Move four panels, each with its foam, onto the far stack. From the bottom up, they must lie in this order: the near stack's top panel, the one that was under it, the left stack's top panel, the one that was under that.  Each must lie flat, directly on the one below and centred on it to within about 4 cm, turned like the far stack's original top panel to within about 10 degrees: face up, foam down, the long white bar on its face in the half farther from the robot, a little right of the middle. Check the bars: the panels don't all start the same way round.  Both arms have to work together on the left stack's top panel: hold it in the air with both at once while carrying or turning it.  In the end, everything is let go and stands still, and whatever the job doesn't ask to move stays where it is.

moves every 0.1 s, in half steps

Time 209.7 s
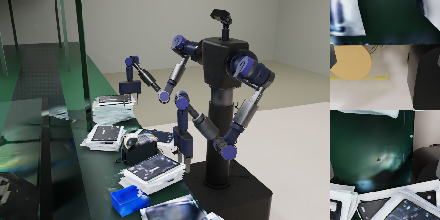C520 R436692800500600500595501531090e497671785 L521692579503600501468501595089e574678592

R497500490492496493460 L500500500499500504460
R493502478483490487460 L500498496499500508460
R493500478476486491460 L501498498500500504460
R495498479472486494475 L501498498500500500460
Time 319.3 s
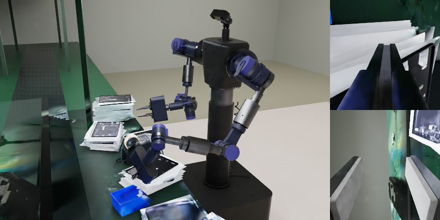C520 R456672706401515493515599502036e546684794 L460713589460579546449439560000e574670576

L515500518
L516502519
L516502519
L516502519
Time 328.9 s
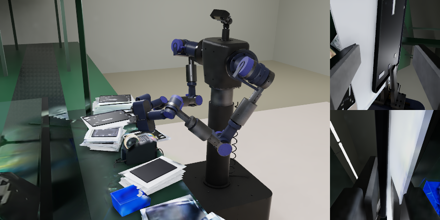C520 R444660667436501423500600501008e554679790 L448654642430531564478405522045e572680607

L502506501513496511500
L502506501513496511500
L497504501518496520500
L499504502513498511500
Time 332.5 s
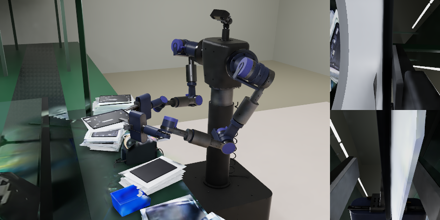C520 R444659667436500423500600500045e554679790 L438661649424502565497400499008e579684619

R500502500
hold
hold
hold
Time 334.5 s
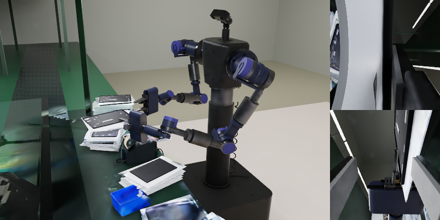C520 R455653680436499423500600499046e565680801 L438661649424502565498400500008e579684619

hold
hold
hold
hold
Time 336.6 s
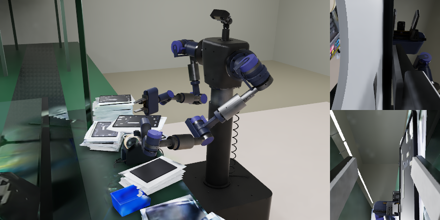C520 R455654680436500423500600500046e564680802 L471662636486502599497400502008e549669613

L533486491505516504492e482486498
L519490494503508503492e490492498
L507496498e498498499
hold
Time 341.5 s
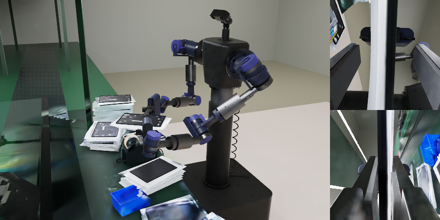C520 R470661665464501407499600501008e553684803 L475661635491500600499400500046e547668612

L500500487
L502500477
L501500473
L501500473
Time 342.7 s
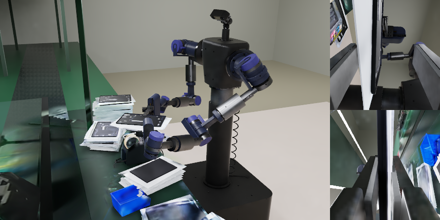C520 R470661665464501407499600501008e554684803 L477654618488504599498400504046e545664601

L531462467474484497500
L531470475467488496500
L529474479465496498500
L517484489479498499500
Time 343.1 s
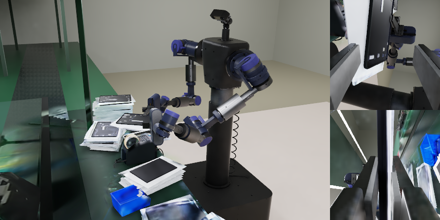C520 R470661665464501407499600501008e553684803 L483648613481526595495403525046e545664600

L503494497
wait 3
R496500500e497502501
R484500503498506499493e496502500
R471502504496512500493e496500499
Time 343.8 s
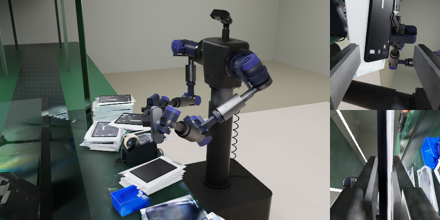C520 R468661665462500408500600500008e553684803 L483647612481527594495404527046e544663600

R457502506494516500493e495500496
R445504512494520498493e491500495
R435508519494524498493e491500495
R429512525492530497493e490500492
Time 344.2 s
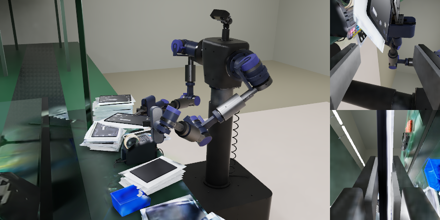C520 R454663668446496416501600495008e552684801 L483647612481527594495404527046e544663600

R422518531492534497493e490500492
R421524541494536498493e488500491
R419528551496538499493e488500491
R422534561497540497493e486500491
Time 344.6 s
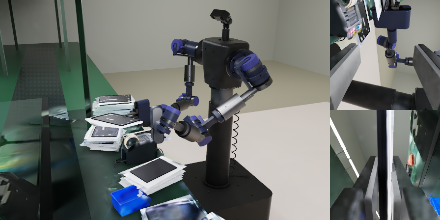C520 R436668679424494435500600491008e549684800 L483647612481527594495404527046e544663600

R427538571499542497493e486500491
R435542578501542498493e487500489
R441544585501544496493e487500489
R453546587503542497493e485500488
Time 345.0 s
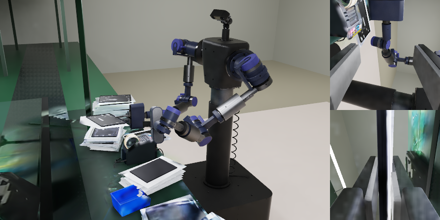C520 R422678697407496463499600491008e546684797 L483647612481527594495404527046e544663600

R465544589505540498493e486500491
R473542590505540498493e489498490
R481540585505538498493e487498489
R490534579507534498493e488500491
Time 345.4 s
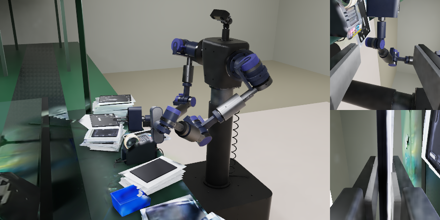C520 R416687716400499492499600495008e544683795 L483647612481527594495404527046e544663600

R497528571507530498493e492500493
R502524563507526498493e493500495
R505518551507520498493e495500496
R504512536504514500493e497500497
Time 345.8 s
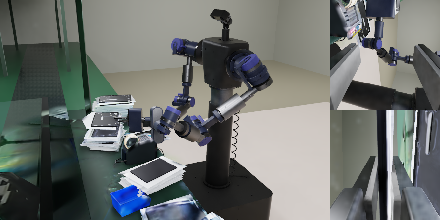C520 R417692729401500510500600500008e542683794 L483647612481527594495404527046e544663600

R502506518502508501493e497500497
R500502504e498500499
hold
hold
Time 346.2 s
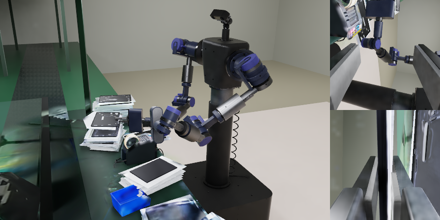C520 R417692731401500513500600501008e542683794 L483647612481527594495404527046e544663600

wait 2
R504508500500500496493
R507518498500500489493
R509520499500500489493
R511522500498500489493e497504509
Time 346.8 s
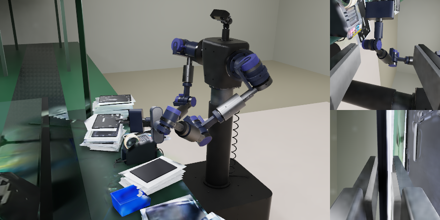C520 R418695731401505513505600500008e544683793 L483647612481527594495404527046e544663600

R510522497498498489493e491506514
R510522497499498491493
R504514500499500485529
R500506500498500478529
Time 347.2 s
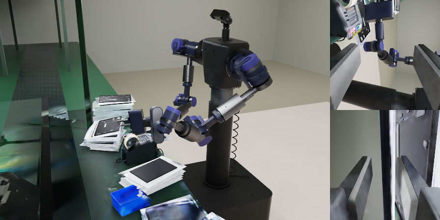C520 R420699730402517513517599499029e545683794 L483647612481527594495404527046e544663600

R502502501494500475515e506496489
R502502501494500475500e495498492
R501502498497500486500
hold
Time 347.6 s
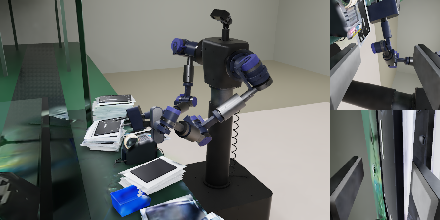C520 R420699730405530511530595496036e546682792 L483647612481527594495404527046e544663600

R511500500
R524500498
R529500498e492508521
R526502499e482512525
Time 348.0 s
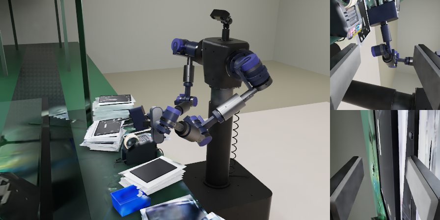C520 R425700729406531511531595496036e547683793 L483647612481527594495404527046e544663600

R524500498
R526498499
R537476499502500507500
R546454498503500516500e490510526
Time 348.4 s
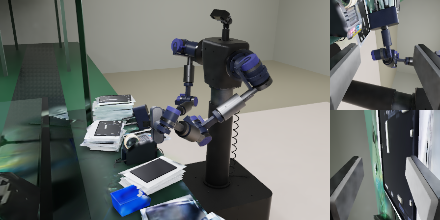C520 R432695729404526512526596497036e547683796 L483647612481527594495404527046e544663600

R539432497503500520500e476514530
R530416498504500525500
R515404499503500527500
R504398500504500525500
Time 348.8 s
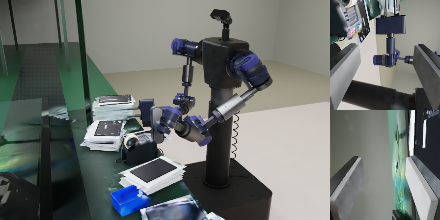C520 R437677728401509512509600499036e544685800 L483647612481527594495404527046e544663600

R500442500501500513500e475504506
R500488500e481504506
hold
hold
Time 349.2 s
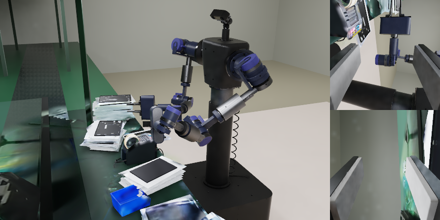C520 R437671729401504512504600499036e541686800 L483647612481527594495404527046e544663600

hold
hold
hold
hold
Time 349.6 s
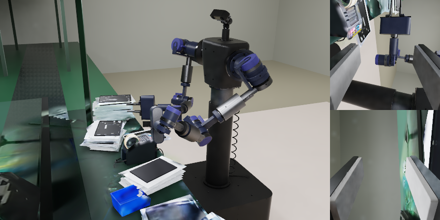C520 R437671729401504512504600499036e541686800 L483647612481527594495404527046e544663600

hold
hold
hold
hold
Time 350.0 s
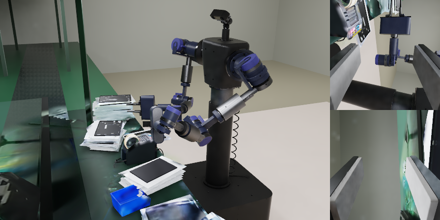C520 R437671729401504512504600499036e541686800 L483647612481527594495404527046e544663600

hold
hold
hold
hold
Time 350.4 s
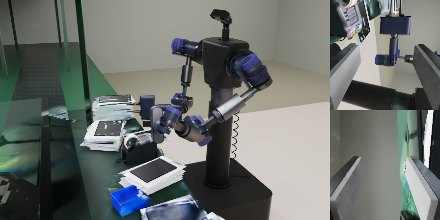C520 R437671729401504512504600499036e541686800 L483647612481527594495404527046e544663600

done
